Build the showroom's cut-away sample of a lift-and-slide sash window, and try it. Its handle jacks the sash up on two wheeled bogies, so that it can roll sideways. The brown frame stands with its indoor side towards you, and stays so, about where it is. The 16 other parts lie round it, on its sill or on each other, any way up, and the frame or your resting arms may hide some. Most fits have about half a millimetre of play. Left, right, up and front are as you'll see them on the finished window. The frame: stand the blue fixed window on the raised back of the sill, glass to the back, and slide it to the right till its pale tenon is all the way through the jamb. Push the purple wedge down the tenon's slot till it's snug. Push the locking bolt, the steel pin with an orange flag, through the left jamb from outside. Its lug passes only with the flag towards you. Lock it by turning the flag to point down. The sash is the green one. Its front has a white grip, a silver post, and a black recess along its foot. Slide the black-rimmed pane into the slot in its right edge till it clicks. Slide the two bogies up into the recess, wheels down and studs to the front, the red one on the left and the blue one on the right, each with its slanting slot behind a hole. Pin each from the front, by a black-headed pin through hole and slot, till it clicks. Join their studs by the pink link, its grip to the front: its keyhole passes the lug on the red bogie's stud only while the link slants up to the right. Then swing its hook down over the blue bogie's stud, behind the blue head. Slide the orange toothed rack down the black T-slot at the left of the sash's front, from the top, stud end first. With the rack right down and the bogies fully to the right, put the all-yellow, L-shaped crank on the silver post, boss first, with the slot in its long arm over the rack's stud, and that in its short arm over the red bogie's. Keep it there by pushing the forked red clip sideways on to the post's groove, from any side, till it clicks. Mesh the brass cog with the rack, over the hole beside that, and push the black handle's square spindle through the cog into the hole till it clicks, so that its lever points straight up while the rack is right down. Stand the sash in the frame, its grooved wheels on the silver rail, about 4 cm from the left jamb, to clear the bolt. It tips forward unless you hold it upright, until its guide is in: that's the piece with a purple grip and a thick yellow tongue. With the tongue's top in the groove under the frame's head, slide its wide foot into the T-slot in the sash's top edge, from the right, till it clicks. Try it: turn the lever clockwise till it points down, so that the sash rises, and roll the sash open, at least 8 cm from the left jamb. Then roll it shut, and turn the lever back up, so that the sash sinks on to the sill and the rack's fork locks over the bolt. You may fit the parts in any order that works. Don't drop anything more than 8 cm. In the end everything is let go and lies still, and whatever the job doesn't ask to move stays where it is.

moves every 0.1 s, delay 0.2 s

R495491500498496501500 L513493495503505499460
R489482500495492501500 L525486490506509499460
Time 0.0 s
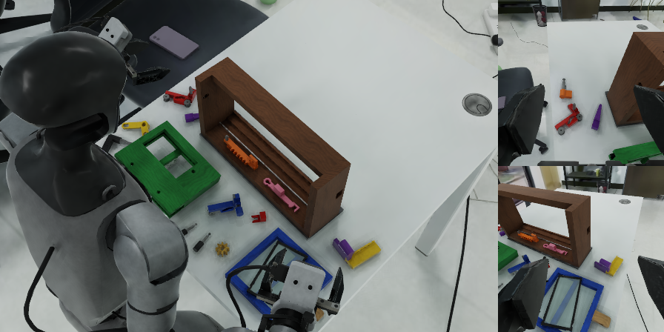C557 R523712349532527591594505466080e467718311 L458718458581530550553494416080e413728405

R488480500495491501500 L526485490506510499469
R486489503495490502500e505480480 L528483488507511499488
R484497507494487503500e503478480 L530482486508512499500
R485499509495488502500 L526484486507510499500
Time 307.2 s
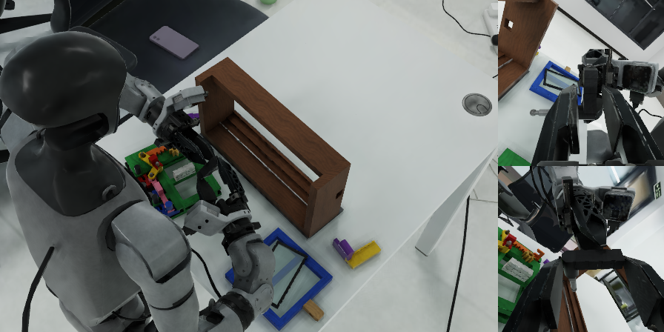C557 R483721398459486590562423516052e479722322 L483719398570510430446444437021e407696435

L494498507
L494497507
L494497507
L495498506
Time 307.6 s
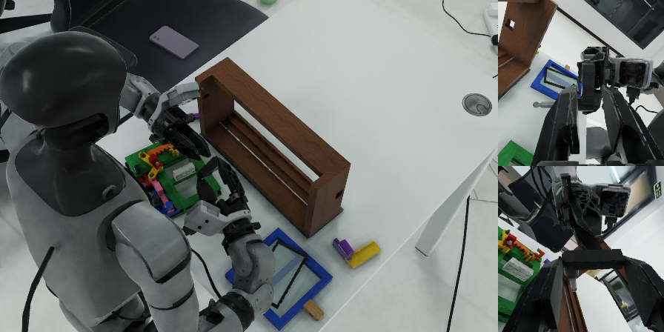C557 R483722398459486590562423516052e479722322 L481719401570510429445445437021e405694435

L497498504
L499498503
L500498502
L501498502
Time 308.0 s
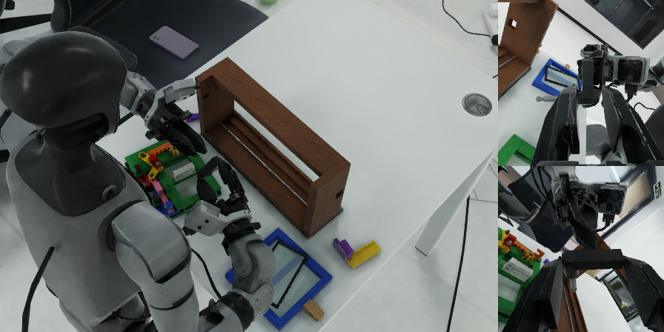C557 R483721398459486590562423516052e479722322 L479719402570510429445445437021e404693435

L500499501
L500499501
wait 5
R504488494497500503490 L489503510501499504479
R508476488493499505490 L479506520503499508479
R507474488493499506490 L478507520503499508492
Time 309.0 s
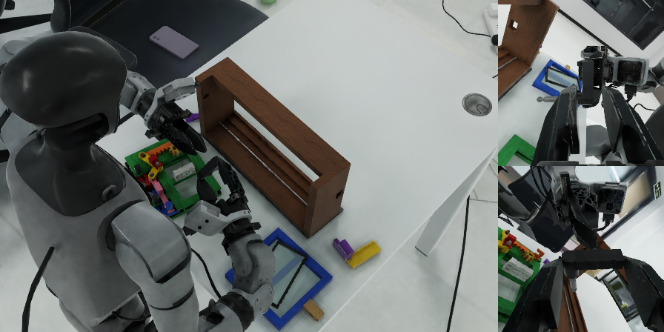C557 R483721398460486590562424516053e480721321 L479719403570510430446445437014e403693434

R501479498492499508490 L479512519503499509500
R498485505490499510490 L477517522504498511500
R497489507489499509490 L477521522505498512500
R495494510488499510490 L476524521505498513500
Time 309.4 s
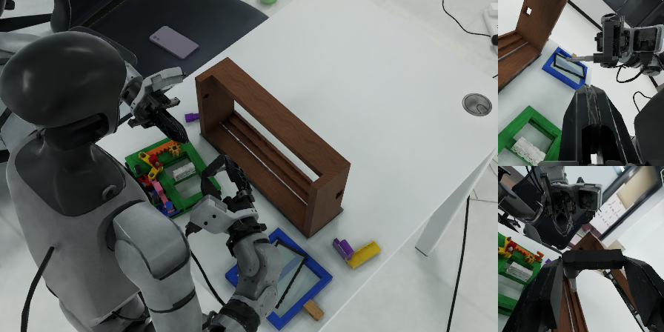C557 R485714395460492591568430523052e482716314 L471721410570520432452443434000e399688434

R493497513487499510490 L475526522506498513500
R493498513488499509490 L476526521506498513500
R491500515488499509490 L476528521506498513500
R490503518487499510490 L476530522506498514500
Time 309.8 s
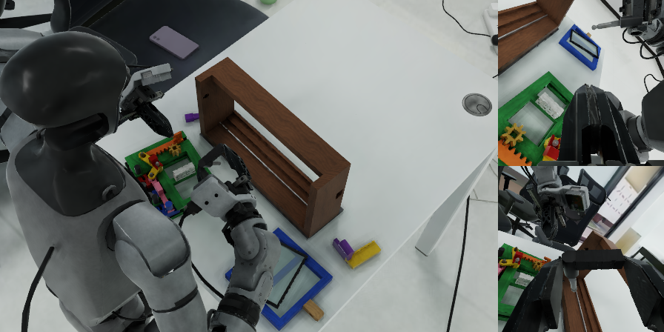C557 R484712398460500592575443533052e486714313 L464728418568534435461442429000e397685433

R491503517487499509490 L477529521506497514500
R489506519486499509490 L478531519506497514500
R488509522485499510490e508509525 L478534518506497515500
R489508519488499509490e505509523 L481530516505498513500
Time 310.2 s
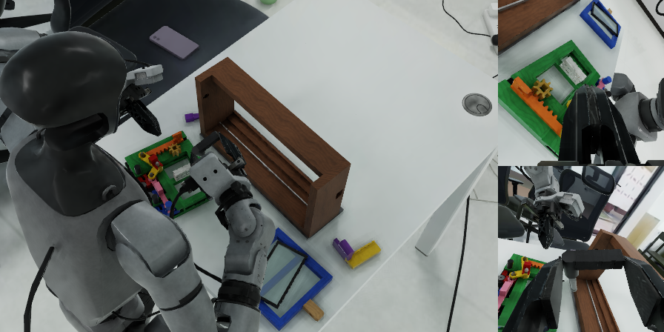C557 R482712404458507591581457541052e489715317 L457737425564548440471442423000e397685432

R487512523486499509490 L488527510504498511500
R484515528484499510490 L493526506503498509500
R487512522488499508490 L495520504503499506500
R488519521487500507490 L494513504502499504500e499507499
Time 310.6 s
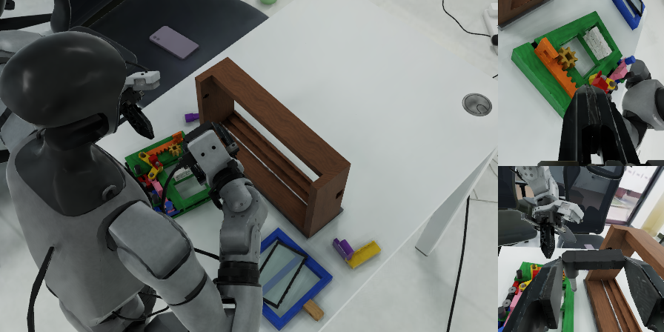C557 R477714413456515588584474547052e492717326 L453746430559558444480444420000e398687433

R487521525488500507490 L495507503501499503500
R485520529488499508490 L498502503
R486523526490500506490 L499500503
R488523523493500503490 L498502502
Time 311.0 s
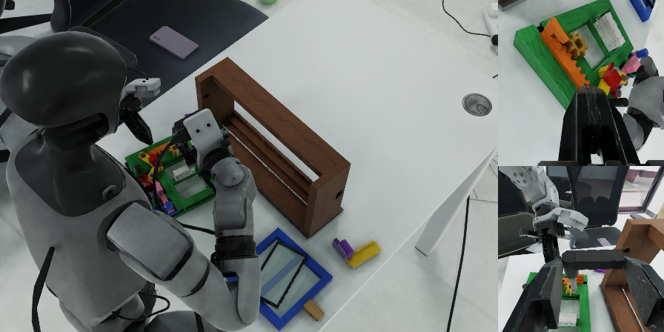C557 R472719422452522585586491550052e493720337 L452750430557561445482444419000e398690433

R489520521496500501490 L498502502
R492515518498500499490 L498502502
R494509513 L499501501
R497508508
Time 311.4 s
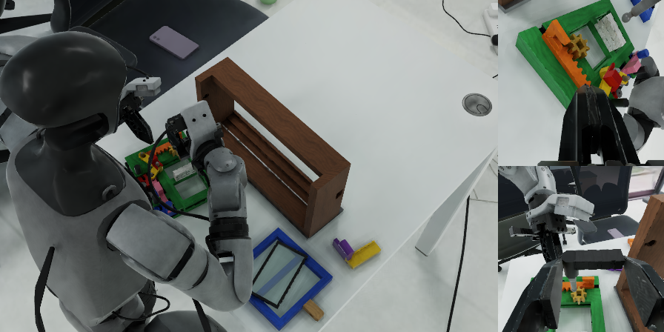C557 R468727429451527583586502551052e491721345 L452750430557561446483444419000e398690433

R499507505
R499506504
R499504503
R498503502
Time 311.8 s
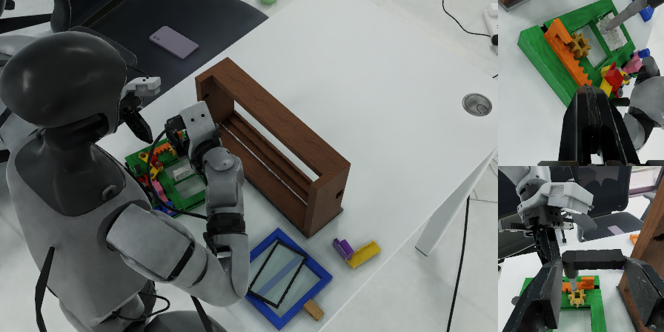C557 R468731431451528583587503550052e490722346 L451750430557562446483444419000e398690433

R498502502
R498503502
R498503502
R497502502
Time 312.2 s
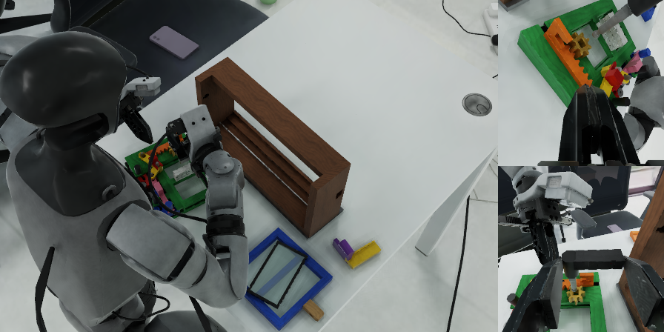C557 R468734431452528583587503550052e489722346 L451750430557562446483444419000e398690433

R497501502
R497499502
R498498502
R498497502
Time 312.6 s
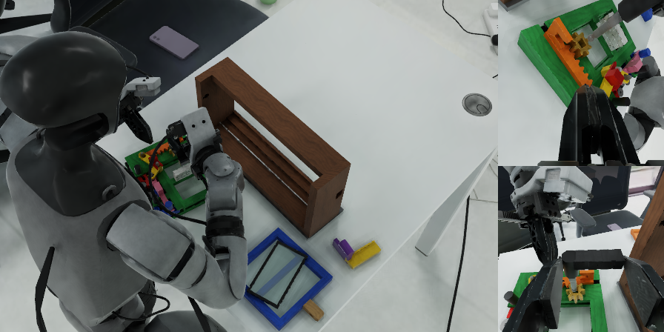C557 R468735431452528583587503550052e489722346 L451750430557562446483444419000e398690433

R497497502
R497497502
R498498502
R499498502
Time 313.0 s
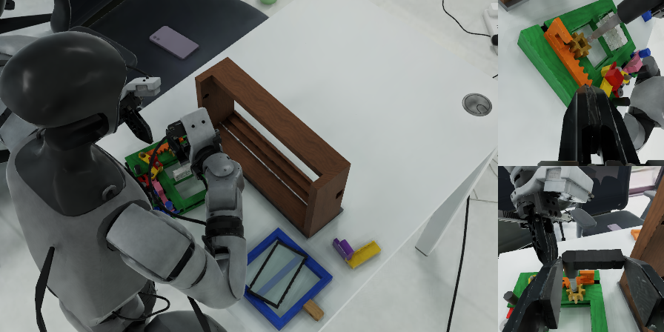C557 R468735431451527583587502550052e489722346 L451750430557562446483444419000e398690433

R500498502
hold
hold
hold
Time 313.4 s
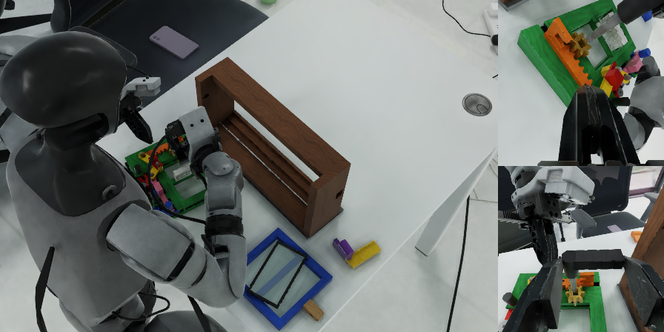C557 R467735432451527583586501551052e489722346 L451750430557562446483444419000e398690433

hold
R500502500 L500505500
R500505500499500501490 L500511500
R500505500 L500512501
R500504500 L499511501
L499507500
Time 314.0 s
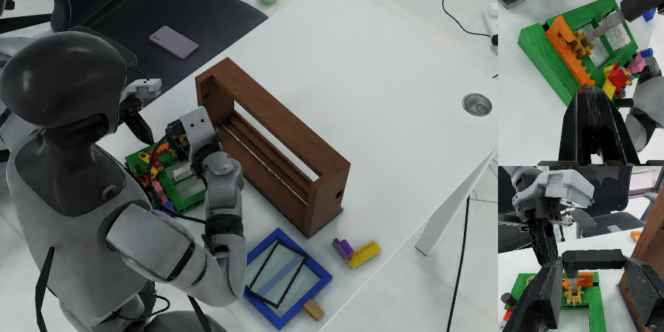C557 R468736432451527583586501551052e489722347 L452752430557562446483444419000e399691433

L499505499
L498505499500500501500
L496507498500500502500
L496507499
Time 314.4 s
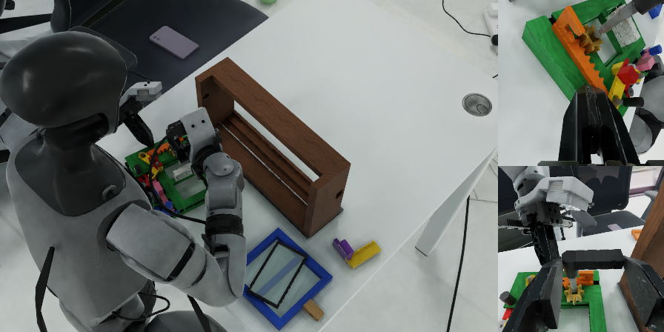C557 R468736432451528583586502550052e488722347 L452754431557562446483445418000e399692433

L495508499500499503500
L494509498500499504500
L493510498500499505500
L492512498500499506500
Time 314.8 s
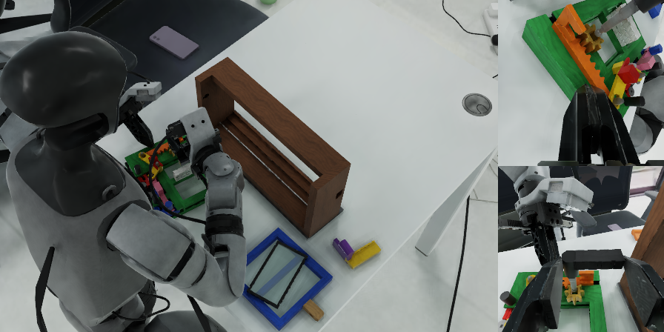C557 R468736432451528583586502551052e488722347 L451754431557562446483445418000e399693433

L492511498500499505500
L492511498500499505500
L492511498500499505500
L492511498500499505500
L492511498500499505500
L492511498500499505500
L492511498500499505500
L492511498500499505500
L492511498500499505500
L492511498500499505500
L492511498500499505500
L492511498500499505500
L492511498500499505500
R500502500 L492511498500499505500
R500504500 L492511498500499505500
R500505500 L492511498500499505500
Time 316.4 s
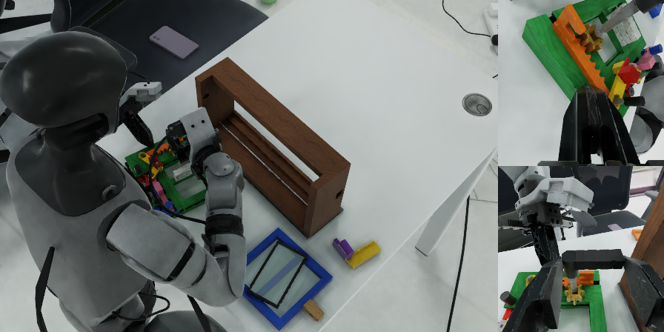C557 R468736432451528583586502551052e488722347 L451754431557562446483445418000e399693433

R500506500 L492511498500499505500
R500506499 L492511498500499505500
R500504499 L492511498500499505500
R500502499 L492511498500499505500
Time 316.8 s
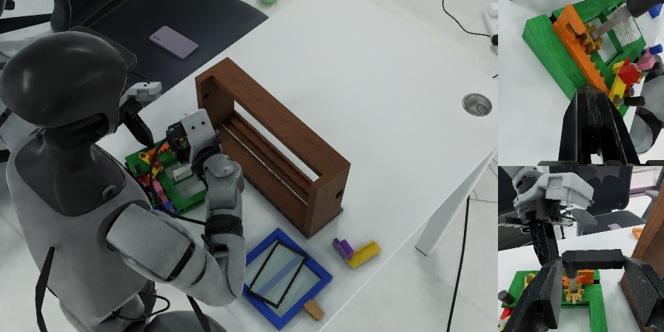C557 R467738432451527583586502551052e488722347 L451754431557562446483445418000e399693433

L492511498500499505500
L492511498500499505500
L492511498500499505500
L492511498500499505500
L492511498500499505500
L492511498500499505500
L492511498500499505500
L492511498500499505500
L492511498500499505500
L492511498500499505500
L492511498500499505500
L492511498500499505500
L492511498500499505500
R500503500 L492511498500499505500
R500505500 L492511498500499505500
R500506500 L492511498500499505500
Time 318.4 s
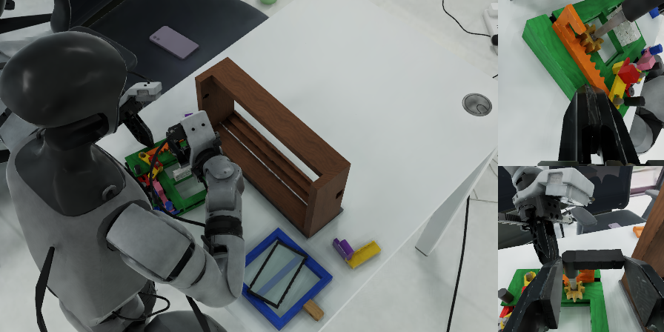C557 R467739432451527583586502551052e488723347 L451754431557562446483445418000e399693433

R499505500 L492511498500499505500
R499505501500501500490 L492511498500499505500
R499505501 L492511498500499505500
R499503501 L492511498500499505500
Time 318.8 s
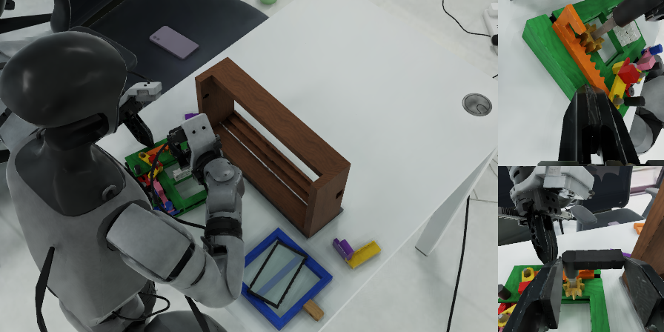C557 R468741432451528583586502550052e487723346 L451754431557562446483445418000e399693433

L492511498500499505500
L492511498500499505500
L492511498500499505500
L492511498500499505500
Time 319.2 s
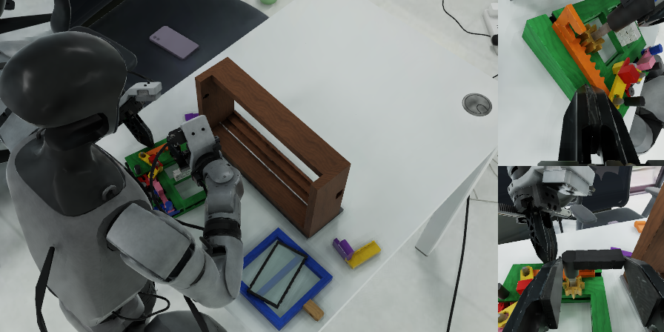C557 R467742432452528583587502550053e487723347 L451754431557562446483445418000e399693433

L492511498500499505500
L492511498500499505500
L492511498500499505500
L492511498500499505500
L492511498500499505500
L492511498500499505500
L492511498500499505500
L492511498500499505500
L492511498500499505500
L492511498500499505500
L492511498500499505500
R500502500 L492511498500499505500
R500504500 L492511498500499505500
R500504500 L492511498500499505500
R500505500 L492511498500499505500
R500505500 L492511498500499505500
R501506500 L492511498500499505500
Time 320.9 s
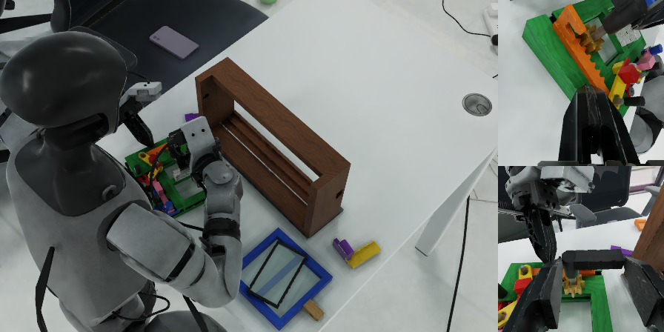C557 R467743432452528583587502550053e486723347 L451754431557562446483445418000e399693433

R501506499 L492511498500499505500
R501506499 L492511498500499505500
R501506498 L492511498500499505500
R501506498 L492511498500499505500
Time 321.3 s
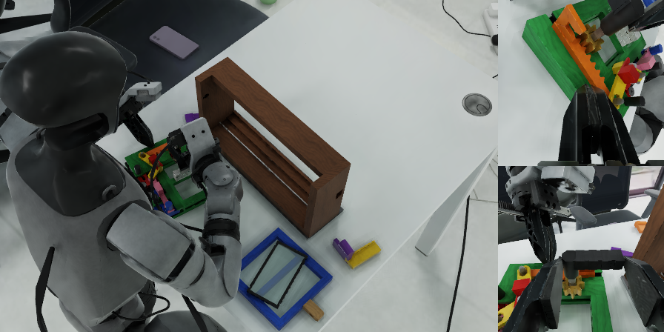C557 R467743432451526583587501550053e486723347 L451754431557562446483445418000e399693433

R501506498 L492511498500499505500
R501505498 L492511498500499505500
R501503499 L492511498500499505500
R501503499 L492511498500499505500
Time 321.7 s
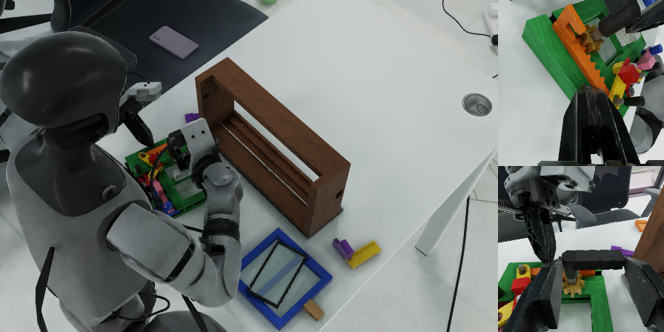C557 R467744432452526583587501550053e486723347 L451754431557562446483445418000e399693433

R501502499 L492511498500499505500
R501502499 L492511498500499505500
L492511498500499505500
L492511498500499505500
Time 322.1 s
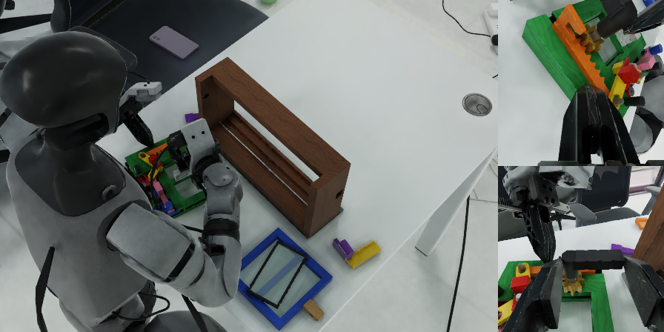C557 R467744432452527583587502550052e486723347 L451754431557562446483445418000e399693433

L492511498500499505500
L492511498500499505500
L492511498500499505500
L492511498500499505500
R500504499502500501490 L492511498500499505500
R500509499503499502490 L492511498500499505500
R502512498501500501490 L492511498500499505500
R503514498497501500490 L492511498500499505500
R503515496496502498490 L492511498500499505500
R502514494497501497490 L492511498500499505500
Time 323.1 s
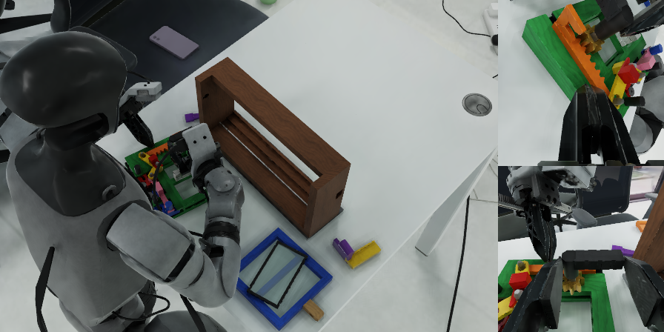C557 R467746432450523584586501551053e485724347 L451754431557562446483445418000e399693433

R500510495498501497490 L492511498500499505500
R501511497495500498490 L492511498500499505500
R502511499492501498490 L492511498500499505500
R503511499492500501490 L492511498500499505500
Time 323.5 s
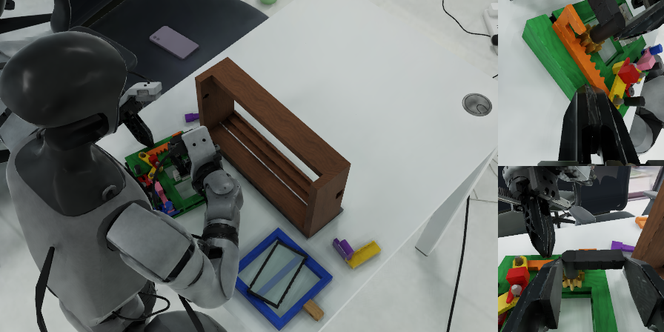C557 R467747431452524584587500550053e485724347 L451754431557562446483445418000e399693433

R505510499493501504490 L492511498500499505500
R504510497497501504490 L492511498500499505500
R504510495500502503490 L492511498500499505500
R502510495498502500490 L492511498500499505500
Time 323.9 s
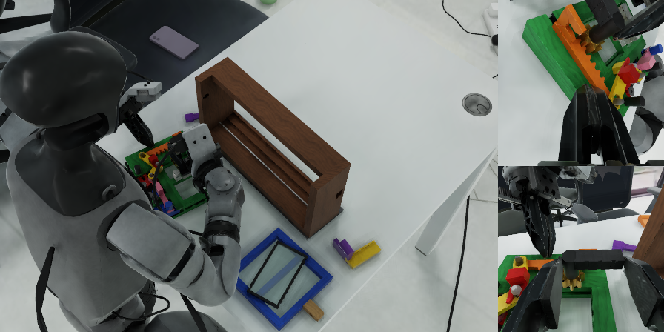C557 R467747432450525583586502551053e485723348 L451754431557562446483445418000e399693433

R501510497495502498490 L492511498500499505500
R501510497494501498490 L492511498500499505500
R502510497495501498490 L492511498500499505500
R502509497496500498490 L492511498500499505500
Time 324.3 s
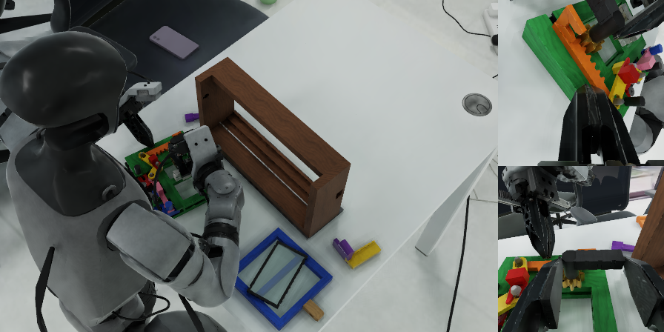C557 R468747432451523584587502550053e485724347 L451754431557562446483445418000e399693433

R502509497496500499490 L492511498500499505500
R502509497496500499490 L492511498500499505500
R502509497496501499490 L492511498500499505500
R502509497496501499490 L492511498500499505500
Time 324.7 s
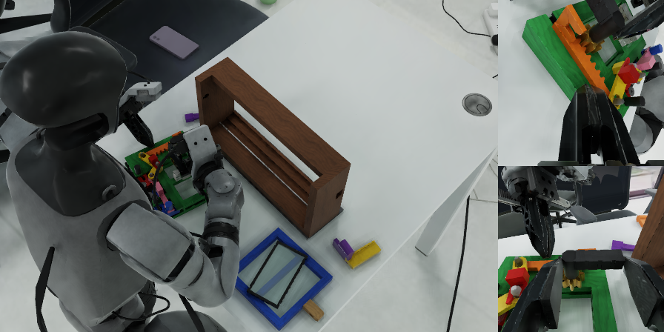C557 R467747432451524584587502550053e485724347 L451754431557562446483445418000e399693433

R502509497497501499490 L492511498500499505500
R502509497497501499490 L492511498500499505500
R502509497497501499490 L492511498500499505500
R502509497497501499490 L492511498500499505500
R502509497497501499490 L492511498500499505500
